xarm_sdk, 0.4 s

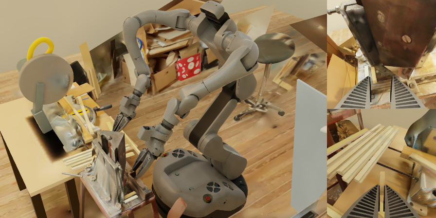R 559 -139 84, 72 20 -67, 37 -92 13, 9. L 684 341 230, 62 -2 -78, -17 -98 -12, 43. Base. Camera 1202 1328 1320, -46 -69 -56, -83 55 0
right.set_servo_cartesian([558.8, -138.9, 83.9, 169.3, -47.2, 29.7])
right.set_gripper_position(63)
left.set_servo_cartesian([684.2, 340.5, 229.5, -171.5, -37.6, -15.2])
left.set_gripper_position(307)
base.move(0.0, 0.0, 0.0)

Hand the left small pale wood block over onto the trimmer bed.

right.set_servo_cartesian([548.6, -137.2, 91.4, 159.4, -51.4, 51.5])
right.set_gripper_position(27)
left.set_gripper_position(315)
